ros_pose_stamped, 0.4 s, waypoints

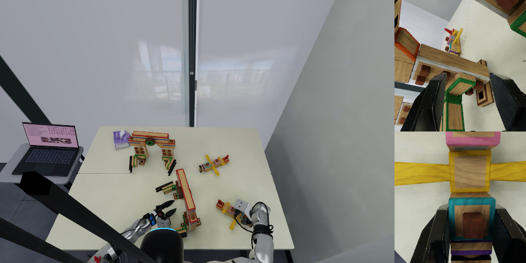R 252 -330 33, 13 23 -96, 83 -56 -2, 31. L 300 12 95, 59 -78 -18, -45 -13 -89, 45. Camera -62 -68 1000, 68 -4 -73, -3 -100 2
right_pose: {position: {x: 0.2517, y: -0.3303, z: 0.0330}, orientation: {x: -0.876, y: -0.464, z: -0.114, w: 0.072}}
right_gripper: {position: 0.0313}
left_pose: {position: {x: 0.2996, y: 0.0115, z: 0.0946}, orientation: {x: -0.401, y: 0.657, z: -0.636, w: 0.063}}
left_gripper: {position: 0.0445}

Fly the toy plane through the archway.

right_pose: {position: {x: 0.2525, y: -0.3305, z: 0.0250}, orientation: {x: -0.873, y: -0.468, z: -0.116, w: 0.070}}
right_gripper: {position: 0.0451}
left_gripper: {position: 0.0451}
